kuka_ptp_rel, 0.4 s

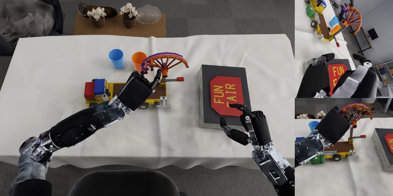R joints 13 -60 3 -122 6 -6 -24, 322 -275 194, 76 60 -23, 51 -33 80, 43, tips 28 8 145, 17 73 142, 2 26 75, -14 30 76, -32 34 79. L joints -60 29 -50 -94 -87 19 -13, 442 -33 220, 87 -42 -27, -6 -63 78, 79, tips -16 -2 142, -7 98 137, 6 33 70, 22 35 69, 39 39 69. Camera 112 -23 772, 42 0 -91, -1 -100 0

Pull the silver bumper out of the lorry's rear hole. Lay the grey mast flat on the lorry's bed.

R: PTP_REL {A1 -6.45, A2 1.00, A3 5.93, A4 4.01, A5 8.93, A6 -2.90, A7 -0.64}
R: GRIP(49.7)
L: PTP_REL {A1 -3.82, A2 -0.70, A3 -3.70, A4 -0.03, A5 -2.67, A6 -3.13, A7 -8.07}
L: GRIP(61.1)
L: SET_thumb({thumb_x 0.2, thumb_y 5.9, thumb_z 0.3})
L: SET_index({index_x 0.7, index_y -7.1, index_z 1.1})
